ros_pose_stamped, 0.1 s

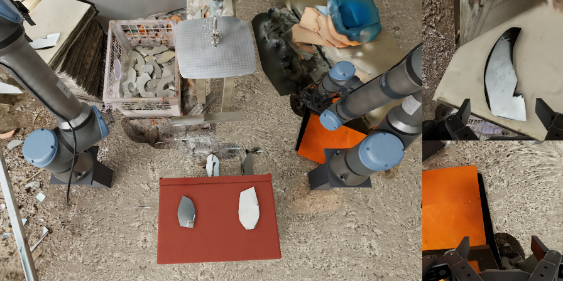R 300 -470 -373, 0 0 -100, 48 88 0, 87. L 544 777 -168, 1 -7 -100, 99 12 0, 88. Camera -257 13 656, 36 -1 -93, 1 -100 1
right_pose: {position: {x: 0.2998, y: -0.4696, z: -0.3733}, orientation: {x: -0.248, y: -0.969, z: -0.001, w: 0.001}}
right_gripper: {position: 0.0875}
left_pose: {position: {x: 0.5439, y: 0.7772, z: -0.1677}, orientation: {x: 0.662, y: 0.749, z: -0.024, w: 0.028}}
left_gripper: {position: 0.0876}

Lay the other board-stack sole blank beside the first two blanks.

right_pose: {position: {x: 0.2995, y: -0.4695, z: -0.3734}, orientation: {x: -0.248, y: -0.969, z: 0.000, w: 0.001}}
right_gripper: {position: 0.0876}
left_pose: {position: {x: 0.5461, y: 0.7765, z: -0.2061}, orientation: {x: 0.662, y: 0.749, z: -0.024, w: 0.028}}
left_gripper: {position: 0.0874}
